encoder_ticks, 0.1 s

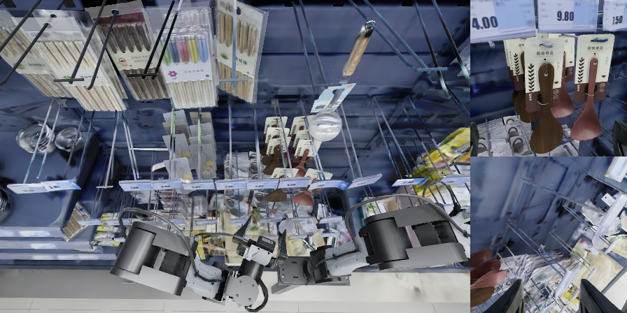R joints -86 96 65 -59 -44 -24, 136 -511 942, 69 4 -72, -63 -45 -63, 40. L joints -106 99 24 74 -84 0, 88 -81 988, 93 -37 0, -37 -93 -2, 94. Camera -102 -6 1707, 49 1 -87, 1 -100 -1
1070,3144,2788,1381,1546,1776,40,847,3176,2324,2887,1095,2045,94

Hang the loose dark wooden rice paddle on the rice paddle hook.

done
